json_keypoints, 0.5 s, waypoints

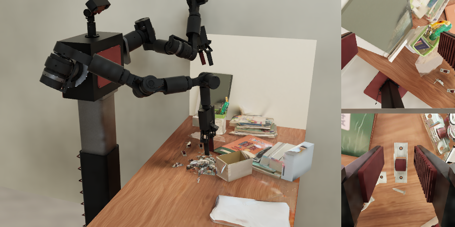R 506 48 26, 9 3 -100, -20 -98 -5, 35. L 376 463 342, 29 2 -96, 63 -75 17, 86. Camera 938 -1676 860, -32 88 -34, 94 34 0
{"right": {"points": [494.7, 44.6, 145.7, 511.3, 74.9, 27.5, 500.1, 20.9, 25.0]}, "left": {"points": [342.0, 460.3, 457.2, 409.9, 423.3, 351.4, 343.0, 503.0, 333.3]}}

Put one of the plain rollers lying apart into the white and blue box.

{"right": {"points": [493.3, 44.7, 135.9, 509.0, 72.1, 17.5, 499.1, 23.9, 15.3]}, "left": {"points": [341.7, 460.4, 456.9, 409.7, 423.5, 351.1, 342.9, 503.2, 333.0]}}
